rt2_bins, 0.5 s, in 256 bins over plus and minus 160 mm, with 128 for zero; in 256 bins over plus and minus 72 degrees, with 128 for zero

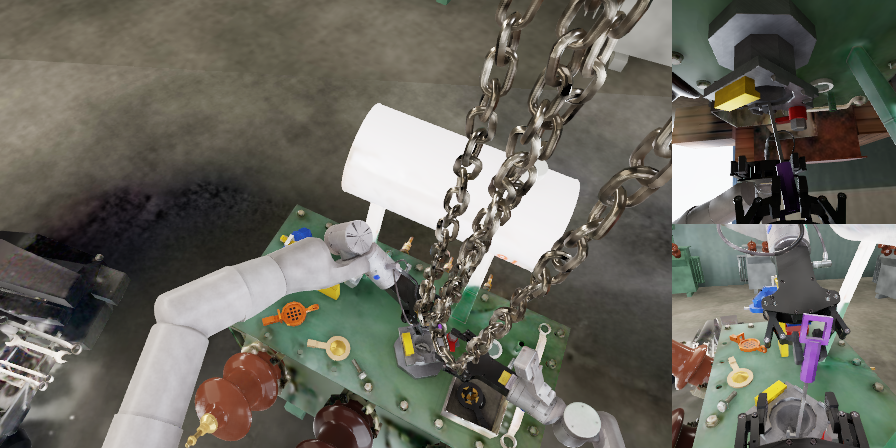R 509 -86 147, 22 97 -14, 98 -22 0, 55. L 537 -35 175, -6 -79 -61, 99 -11 4, 16. Camera 149 0 1107, 47 22 -86, 43 -90 0

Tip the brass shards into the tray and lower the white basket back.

0 128 128 128 128 128 128 51 135 129 119 130 129 128 255
